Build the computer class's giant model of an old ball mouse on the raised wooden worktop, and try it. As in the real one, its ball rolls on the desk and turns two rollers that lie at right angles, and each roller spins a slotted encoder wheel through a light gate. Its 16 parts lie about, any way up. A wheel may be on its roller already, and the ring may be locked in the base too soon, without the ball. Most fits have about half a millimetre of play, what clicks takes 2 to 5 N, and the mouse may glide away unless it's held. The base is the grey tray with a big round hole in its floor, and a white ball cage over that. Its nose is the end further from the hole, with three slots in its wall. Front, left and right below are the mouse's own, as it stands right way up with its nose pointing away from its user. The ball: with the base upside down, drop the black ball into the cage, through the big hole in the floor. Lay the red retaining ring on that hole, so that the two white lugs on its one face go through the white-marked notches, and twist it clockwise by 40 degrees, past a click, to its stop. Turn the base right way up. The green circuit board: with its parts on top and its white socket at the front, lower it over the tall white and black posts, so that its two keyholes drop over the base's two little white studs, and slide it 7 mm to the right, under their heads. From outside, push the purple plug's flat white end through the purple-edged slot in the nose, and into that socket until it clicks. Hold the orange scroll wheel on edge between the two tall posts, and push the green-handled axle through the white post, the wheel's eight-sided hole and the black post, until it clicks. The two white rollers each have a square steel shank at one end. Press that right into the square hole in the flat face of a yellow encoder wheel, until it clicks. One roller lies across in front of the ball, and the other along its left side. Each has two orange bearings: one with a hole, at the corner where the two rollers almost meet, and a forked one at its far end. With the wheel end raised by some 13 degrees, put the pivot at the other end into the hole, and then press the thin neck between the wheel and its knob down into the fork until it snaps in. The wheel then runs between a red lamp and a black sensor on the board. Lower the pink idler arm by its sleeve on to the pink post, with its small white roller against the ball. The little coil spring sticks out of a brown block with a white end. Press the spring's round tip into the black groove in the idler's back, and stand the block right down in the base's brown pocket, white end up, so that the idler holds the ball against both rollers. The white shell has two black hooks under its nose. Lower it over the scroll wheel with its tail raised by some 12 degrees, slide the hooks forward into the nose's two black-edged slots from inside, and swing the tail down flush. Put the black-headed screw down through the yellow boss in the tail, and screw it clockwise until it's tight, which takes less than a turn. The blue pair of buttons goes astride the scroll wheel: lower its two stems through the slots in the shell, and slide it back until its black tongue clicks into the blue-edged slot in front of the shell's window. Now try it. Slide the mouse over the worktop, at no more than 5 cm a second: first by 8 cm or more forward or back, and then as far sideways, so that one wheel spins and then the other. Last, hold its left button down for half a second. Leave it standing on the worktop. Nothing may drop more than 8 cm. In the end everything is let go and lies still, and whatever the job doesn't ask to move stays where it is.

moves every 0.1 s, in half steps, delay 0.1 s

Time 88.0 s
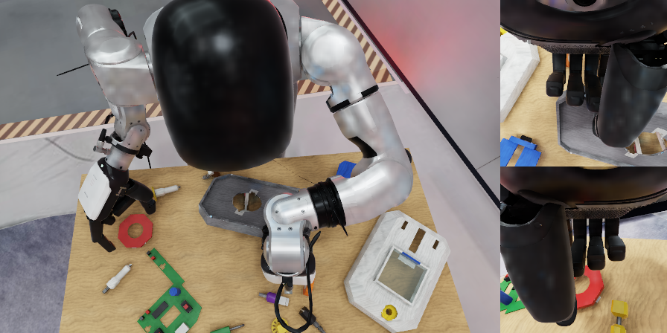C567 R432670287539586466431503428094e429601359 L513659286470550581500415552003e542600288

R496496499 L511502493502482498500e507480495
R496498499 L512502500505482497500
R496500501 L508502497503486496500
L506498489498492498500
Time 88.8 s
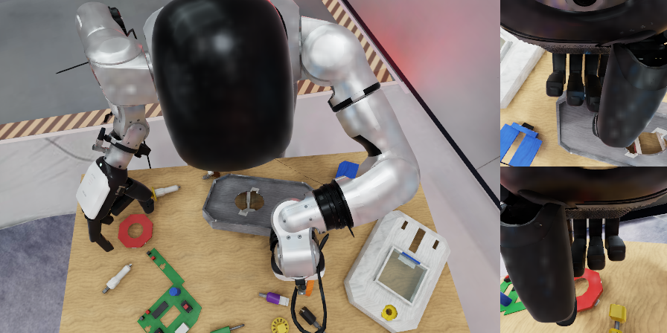C567 R432670287538586466431501427094e430601359 L515660288464547581494412548003e543598288

L499496490
L499498492
L499498496
hold
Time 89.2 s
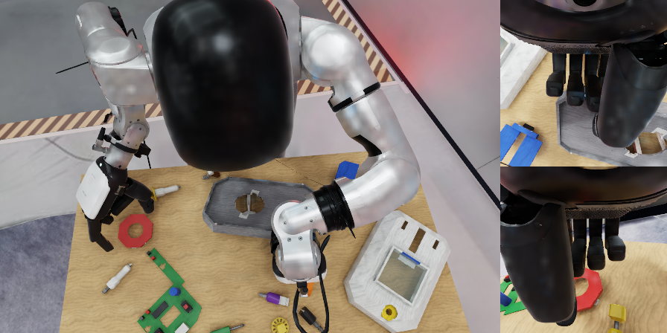C567 R432670287538586466431501427094e430601359 L515660287463548580493413549003e543598288

hold
hold
L503506490498500500514
L508512483498498500509
L507518477498498500510
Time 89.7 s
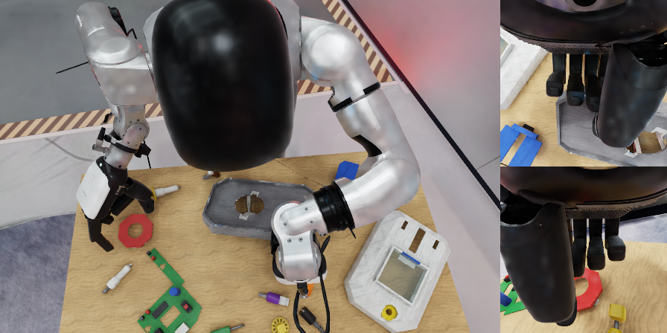C567 R432670287538586466431501427094e430601359 L515660286462548579493413549004e543598288

L503520476500498500509
L499522476500498500513
L501522476500498500512
L501524478500500498515e483502494
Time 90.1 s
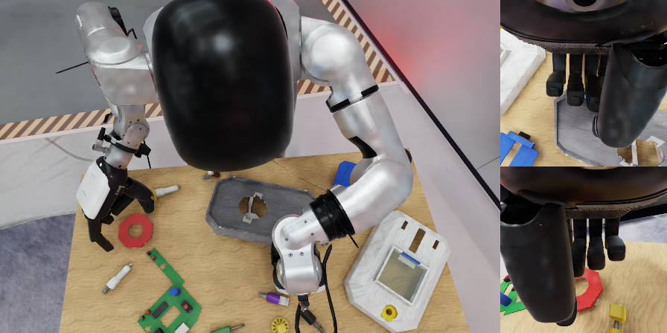C567 R432670287538586466431501427095e430601359 L515662282462548579493413549013e541599288

L501526480500500498512e481502493
L502528482500500498516
L504528482498500498513
L506518489498500498509
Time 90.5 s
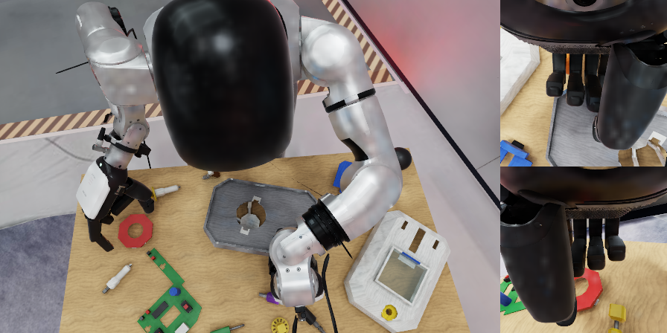C567 R432670287538586466431501427095e430601359 L514666278462548579493413549026e538600287

L505512493498500500515
L505508495496500499514
L505508495494500499519
L505506495492498499515
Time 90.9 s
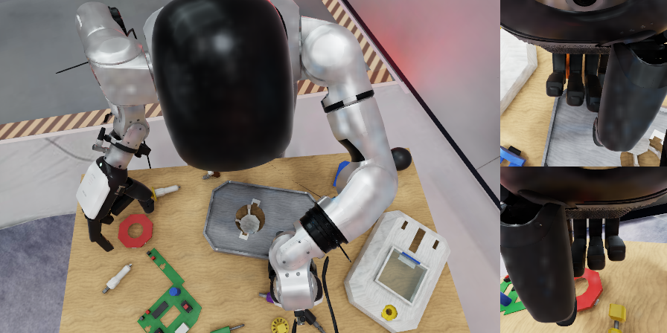C567 R432670287538586466431501427095e430601359 L514668277462549578494414550039e537601287

L507506493484498500516
L508506489478498501512
L506504487471500502515
L502502486469500502512
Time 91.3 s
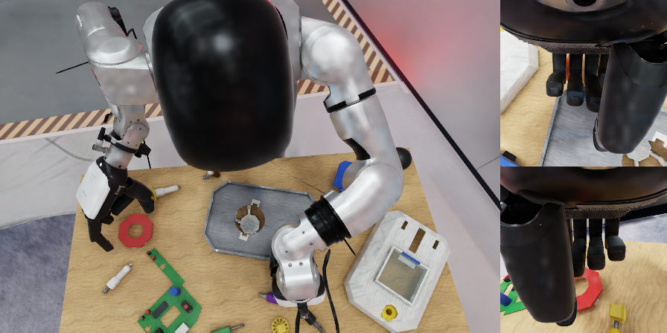C567 R432670287538586466431501427095e430601359 L514668276460555574494418557054e540601288

L504500486469500502512
L502498486469500504509
L504494484467500503511
L502492484467500503509
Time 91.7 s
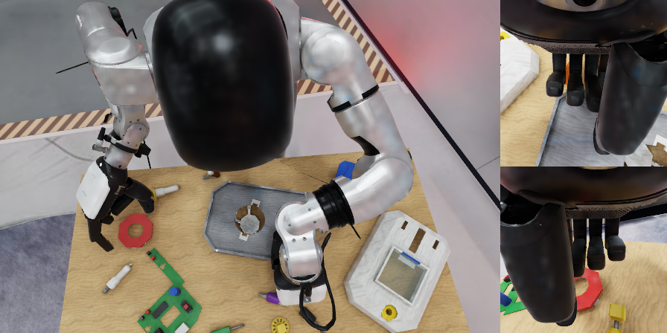C567 R432670287538586466431501427095e430601359 L514668275459565564496428569063e544603291

L502494486476500501507
L501498490486500500505
L503500492494500499505
L505502497496500499505
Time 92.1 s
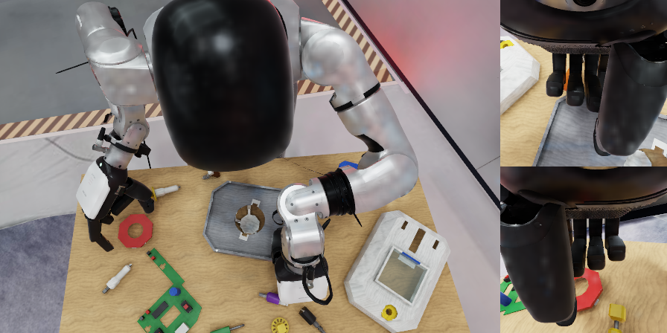C567 R432670287538586466431501427095e430601359 L514667274458571557497436577066e546603293

L505502497498500500505
L505502497498500500505
L505502497498500500505
L505502497498500498505
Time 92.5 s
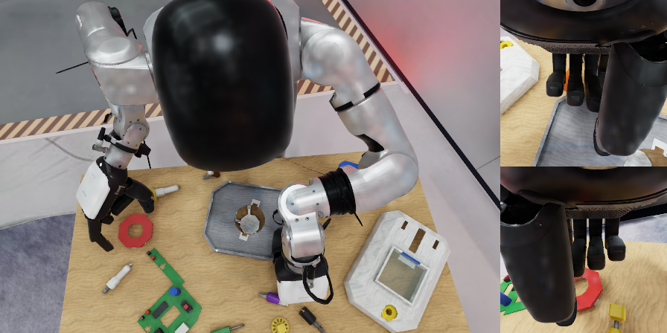C567 R432670287538586466431501427095e430601359 L514668274458571557497437577066e547604293

L502500498498500498505
L502500500500500500505
L500500500500500500505
L498500500500502500505
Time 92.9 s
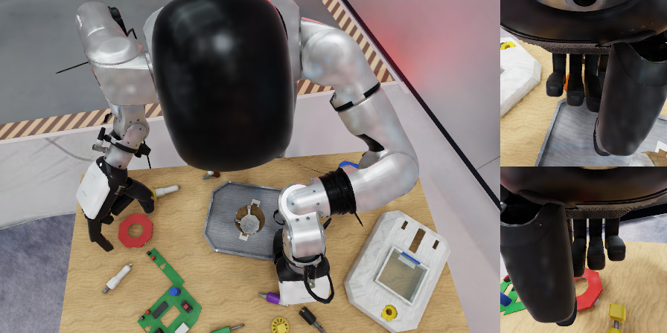C567 R432670287538586466431501427095e430601359 L515668273458572556496437578067e547604293

L498500500500500500505
L498500500500500500505
L500500500500500500505
L500500500500500500505
L500478498500500500505
L499458494500500500505
L502454470492508503505
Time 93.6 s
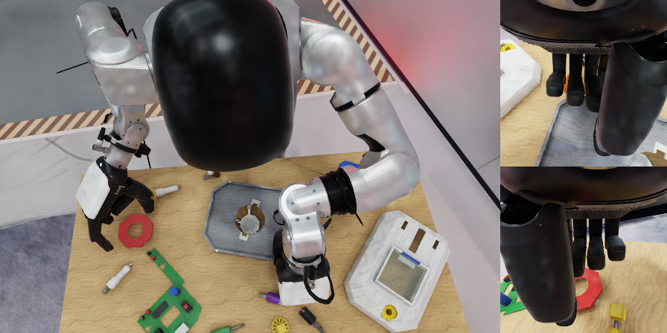C567 R432670287538586466431501427095e430601359 L515665272458572555497438578067e547603293

L505464452485516506505
L505476450485516508505
L498470439479518509505
L499466433474520511505
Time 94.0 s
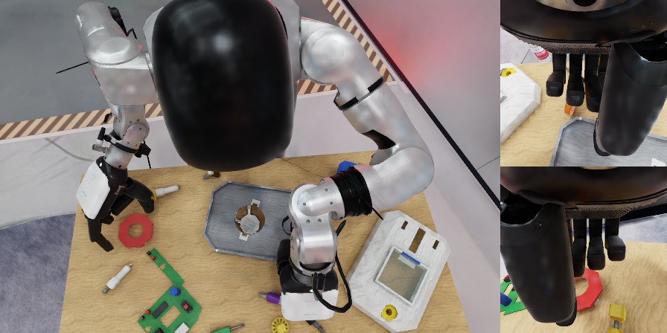C567 R432670287538586466431501427095e430601359 L515660265461575552505445583067e549598292

L498470443479518509505
L494462445476520511506
L490452440472522514506
L490438442467524520507
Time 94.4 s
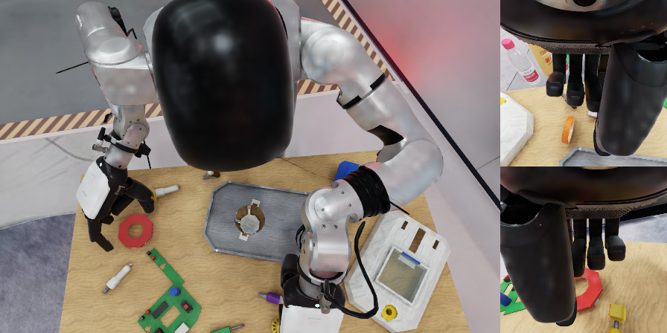C567 R432670287538586466431501427095e430601359 L515655255462580547517457588067e553597294

L481432451466526524507
L475424476468524528508
L470420498469524532507
L472426528475518537508
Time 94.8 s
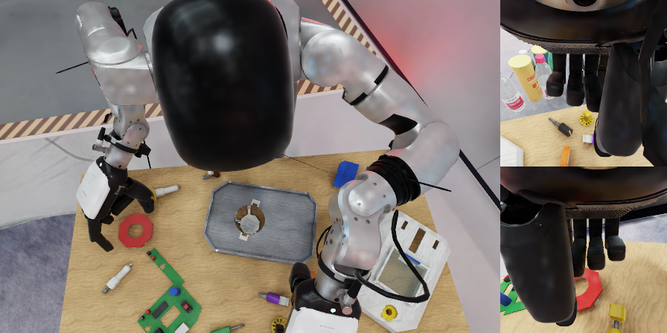C567 R432670287538586466431501427095e430601359 L514646250458582538533475591070e559595301

L469430548480514542508
L474440541483508534507
L478444541487504533508
L485454552491498533507e525482582
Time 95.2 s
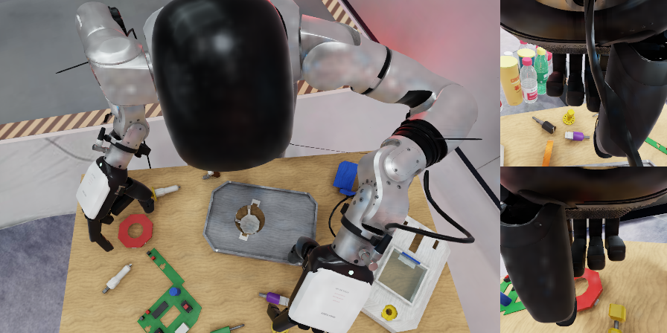C567 R432670287538586466431501427095e430601359 L512639259445575536542488590074e566593314

L491462561494496531506e519484594
L494458556492492531507
L503458551490490529507
L509466550492488525506
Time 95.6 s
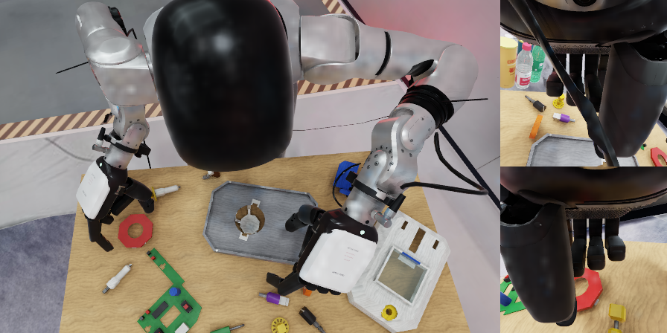C567 R432670287538586466431501427095e430601359 L512638272430562534538492592077e569591331

L521480551495486520505
L530496559502484514505
L530506561506484513505
L534512559507482509505
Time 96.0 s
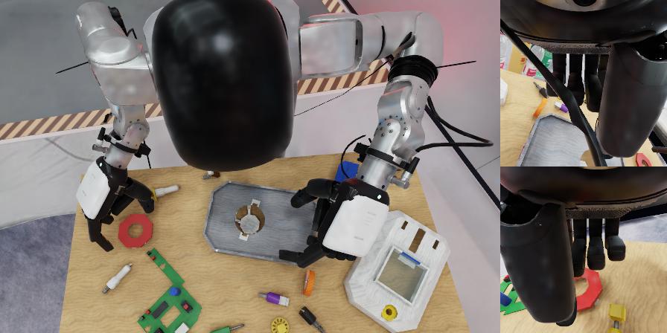C567 R432670287538586466431501427095e430601359 L516637282418552525526495596078e564594350

L538520558509480507505
L544526559511478508505e459470563
L547528555512480504505e465468548
L552530550512478502505
